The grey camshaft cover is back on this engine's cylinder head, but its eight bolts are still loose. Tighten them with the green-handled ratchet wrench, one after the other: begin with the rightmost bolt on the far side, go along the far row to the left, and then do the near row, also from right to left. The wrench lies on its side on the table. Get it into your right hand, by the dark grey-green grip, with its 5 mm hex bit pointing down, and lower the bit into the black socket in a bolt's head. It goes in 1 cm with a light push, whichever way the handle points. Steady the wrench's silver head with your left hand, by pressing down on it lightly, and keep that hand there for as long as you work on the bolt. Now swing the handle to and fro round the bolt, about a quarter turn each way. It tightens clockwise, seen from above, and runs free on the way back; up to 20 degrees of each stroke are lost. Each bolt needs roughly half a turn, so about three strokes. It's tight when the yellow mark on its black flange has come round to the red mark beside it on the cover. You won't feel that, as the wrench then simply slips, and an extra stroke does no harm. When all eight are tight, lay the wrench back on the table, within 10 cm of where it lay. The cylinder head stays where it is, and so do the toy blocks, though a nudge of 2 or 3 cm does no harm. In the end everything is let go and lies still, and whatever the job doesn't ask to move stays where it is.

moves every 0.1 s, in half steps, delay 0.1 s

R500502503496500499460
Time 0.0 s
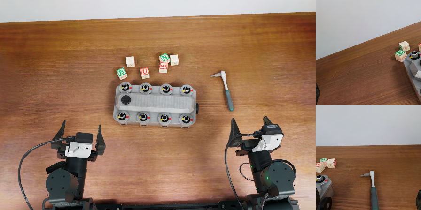C569 R563678307490510599599506510092 L443677304501509600595532496093

R499502504491500498460
R499506517477500494475
R499500530466498491493
R499496550459496488500
R499496566457496487500
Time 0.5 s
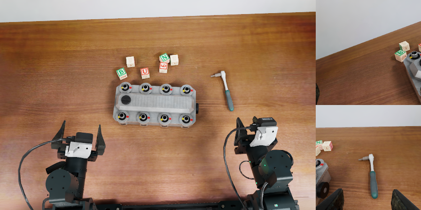C569 R563685311491534594600504508047 L443677304501509600595532496093

R498516580454494487500
R498528590456492488500
R499546591459492491500
R498554590463490492500
R498534570478492495500
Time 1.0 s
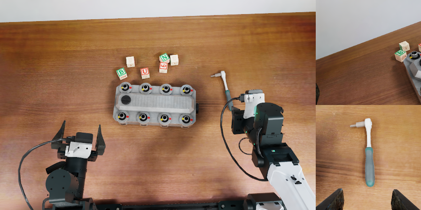C569 R563701325492571570599501510047 L443677304501509600595532496093

R499510556491494498500
R499486540
R498476532508496499500
R499472527510496500500
R499472527510498500500
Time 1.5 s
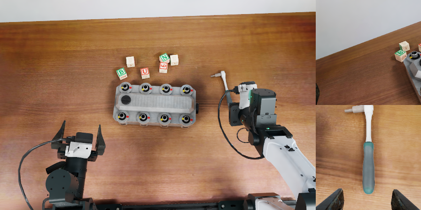C569 R563706328492576564599500513047 L443677304501509600595532496093

R499472527510498500500
R499472527510498500500
R500478520507498501500
R500488510
R499496504
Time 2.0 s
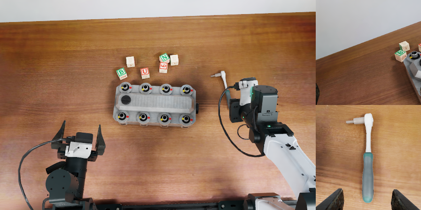C569 R563702331491574567599500513047 L443677304501509600595532496093

hold
hold
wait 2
R499510507493500499494
R499522512486500499494
R496552525465500496500
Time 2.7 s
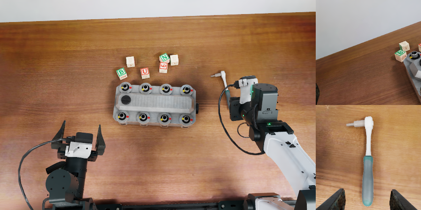C569 R563703333491575565599500514041 L443677304501509600595532496093

R495578532451500492500
R494574533462502493500
R495560526477502494500
R495544516489500494500
R494542513494500495500
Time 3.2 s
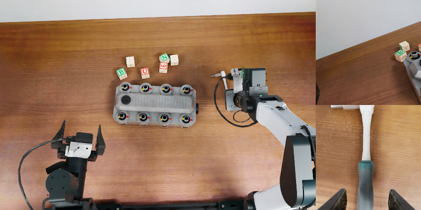C569 R563716340492589546599502513041 L443677304501509600595532496093

R495532506
R498522503
R497510500
R497504500
R498504499
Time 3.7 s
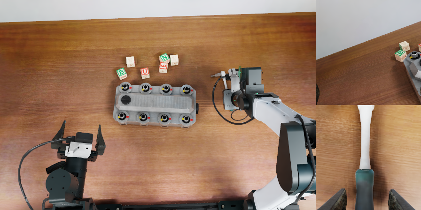C569 R562720341492589545599502514041 L443677304501509600595532496093

R497504498
R497506498
R498506496
R500504497
hold
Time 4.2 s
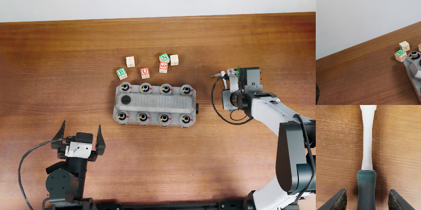C569 R562720341493589545599501514041 L443677304501509600595532496093

hold
hold
hold
R498504499499502502481
R497506498499500502481
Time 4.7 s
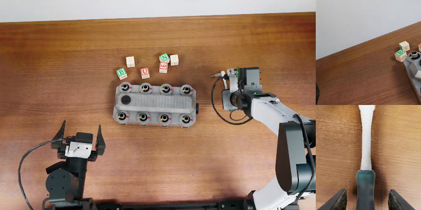C569 R562720341494589544599500513031 L443677304501509600595532496093

R497506498500500500469 L510494503498506493460
R497506498500500500477 L520486503496510486460
R498504496500500500483 L547466512486524466470
R499504494497500500483 L571434520484536449488
R499506494497500500483 L589410529480544435495
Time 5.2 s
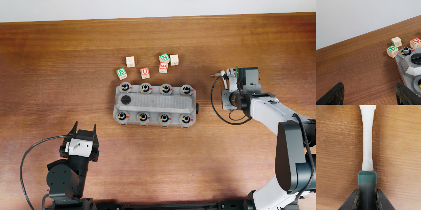C569 R562721342494589545599500513017 L447679305510520598597520486042

R499504494 L600404535479546427500
R499488494 L606410543471548424500
R499472494 L608416547464546423500
R498428496 L609426553457544423500
R498386499 L608432554453544424500
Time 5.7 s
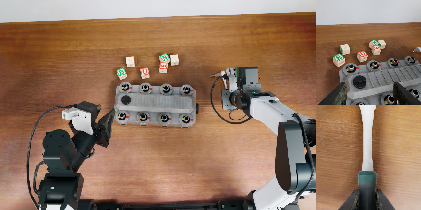C569 R562720339494591540599501513017 L466669315545531583588469464042

R481344505509500502490 L608442557449542426500
R464308523520500500490 L609450558444540428500
R422312512518502499490 L611464557439540432500
R390336495512506497490 L609472558435538436500
R368376477507510498490 L608490554430538440500
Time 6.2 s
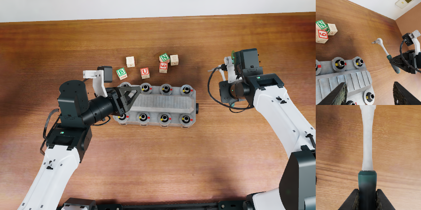C569 R550694336495594535599499517017 L486669329576536555557422473042

R365402470504514498490 L607502551428538443500
R379420473503520500490 L598512544428536449500
R388438478501522498490 L591520536429534454500
R426456490501520498490 L567506522448528466500
R459466501506518499490 L547492512466520476500
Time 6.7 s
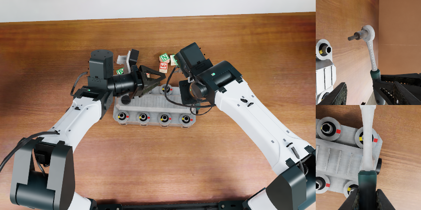C569 R521681327498595530599497516017 L504679338593530523529405509042

R489472507507514501490 L526474505487514484500
R505476509507512501490 L516472505497510490500
R505478509506506499490 L512474507503506492500
R504478508506504499490 L509480507502506494500
R504480508506502499490 L509482507504506495500
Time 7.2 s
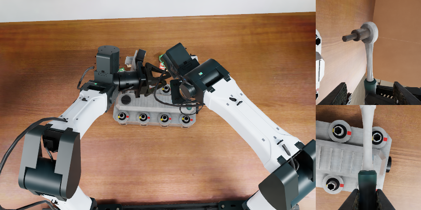C569 R520680327500595531599497510017 L506678338595527518524404515042

R505480507506502499490 L509482507504506495500
R503484505 L506486505502504497500
R505488504 L504492501
R503490502 L502496501
R502492501
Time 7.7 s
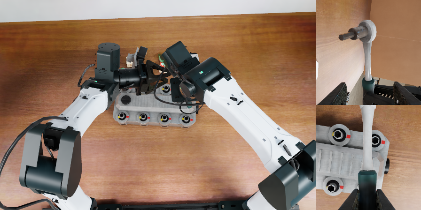C569 R520678328501595532600496509017 L507675339596525516523404513042

R502494501
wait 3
L507504501
L513504503
L532510505
L547512509502496501500
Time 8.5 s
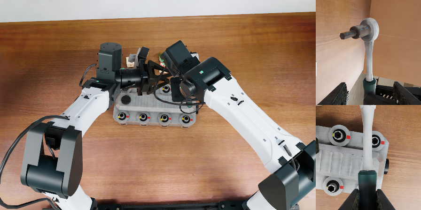C569 R520678328501594533600496509017 L509676339596524514522403513042

L555516511502494501500
L554518512499490502500
L539518513498490503500
L524516514495488503500
L509510515498490503500
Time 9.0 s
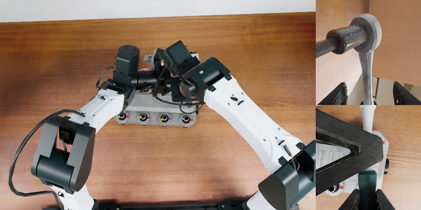C569 R520678328501594533600496509017 L520679339596524514522403513042

L502504514500492503500
L497500513503494502500
L499500512503494502500
L498502509502494501500
L498502509
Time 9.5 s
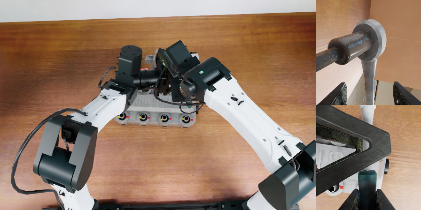C569 R520678328501594533600496509017 L521679340596525516523404514042

L498502506
L499502504
hold
hold
hold
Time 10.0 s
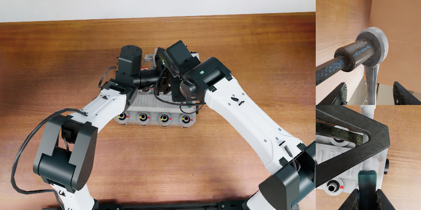C569 R520678328501594533600496509017 L521679341595525518523404514042

hold
hold
L500502497500500500460
L500502497500500500460
L500504497499500502483
L500504497499500502489
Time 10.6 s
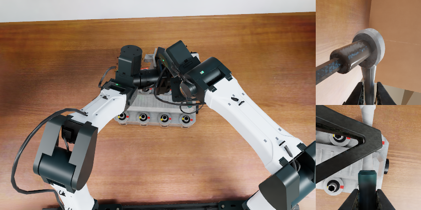C569 R520678328501594533600496509018 L521679341595525518522403513011

L500504497499500502489
L500504497499500502489
R500502500500500500537 L500504497
R500502500500500500537 L500504497
R500502500500500500526
R500504500
R500506500
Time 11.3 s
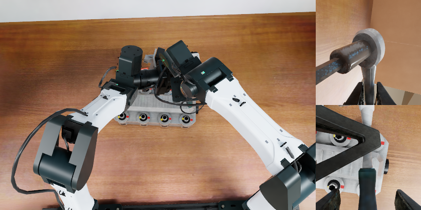C569 R520677328500594534600497509053 L521679341595526519523404514011

R500506500
R498504499
R500504497
R501492493498500506500
R501480488498502516500
R505470484495502542500
R510462480494504566500 L500496497
R515468478492506585500
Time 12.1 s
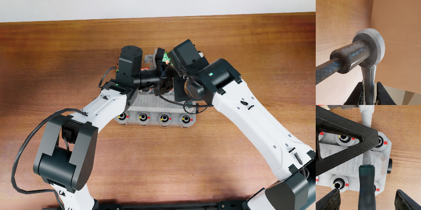C569 R522673328487592536599512505053 L521679341595526519523404514011

R507480472487500594500
R495500471482496600500
R485512470481494605500
R476516469480492606500
R474514465479492608500
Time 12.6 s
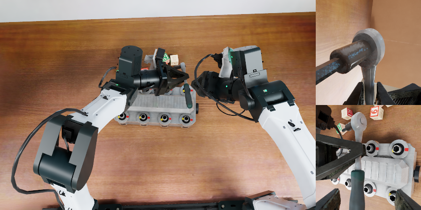C569 R528673330440568542575566500053 L521679340595526518523404514011

R473506463478490605500
R477506459473490599500
R479502455469488575500
R483506456465486551500
R486508469471488531500
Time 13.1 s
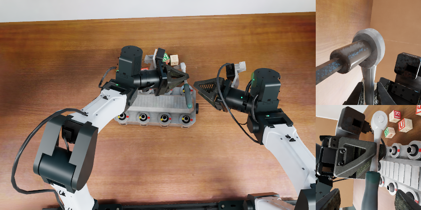C569 R525674328414528542531595500053 L521679340595526518523404514011

R493510479478492518500
R496514486481494511500
R497512490487494507500
R498512493491494505500
R498512493492494504500
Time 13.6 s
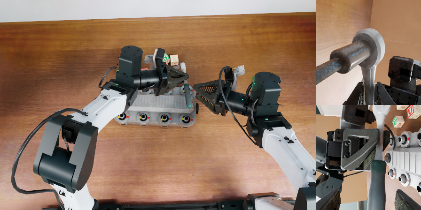C569 R524673326411524538524597494053 L521679340595526518523404514011

R499512494495496503500
R500508497
R500506497
hold
hold
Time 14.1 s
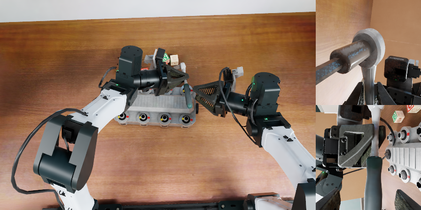C569 R524675325410524537523597492053 L521679340595526518523404514011

hold
hold
R498502503
R492504504499500502500
R478510508498502503500
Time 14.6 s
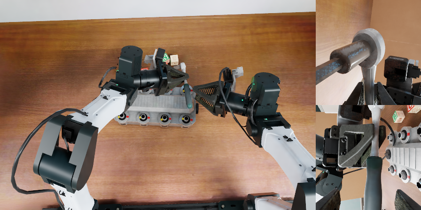C569 R524674326410523537522597493053 L521679340595526518523404514011

R466516511495504503500
R456522511491506505500
R456524514488508506500
R467522512488510503500
R477518513489510501500
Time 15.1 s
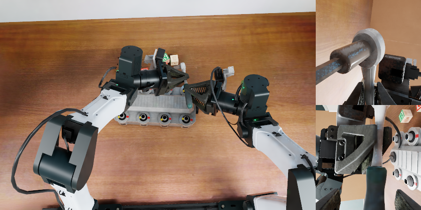C569 R517677327409519536518598492053 L521679340595526518523404514011

R487510510494508501500
R494506508496506499500
R496506505497504498500
R495504503
R495504503
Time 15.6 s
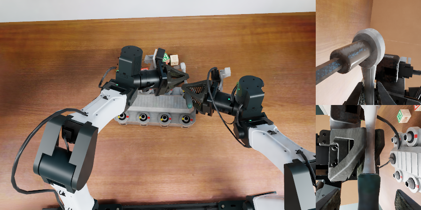C569 R516678328409519538517598490053 L521679340595526518523404514011

R495504503
R495502503
R498500503
hold
R499496502
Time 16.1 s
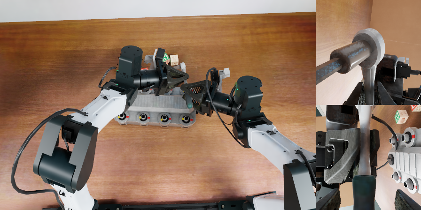C569 R515679328410521539518598489053 L521679340595525518523404514011

R499496502
R499496502
R499496502
R499496502
R499496502
R499496502
R499496502
R499496502
R499496502
R500496503
R500496503
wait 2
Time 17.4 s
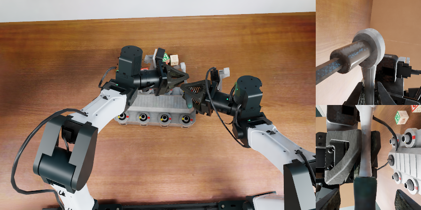C569 R515678329410521539518598489053 L521679340595525518523404514011

hold
hold
R500500500500502500460
R500500500500502500460
R501500498499500502468
R501502498499500502482
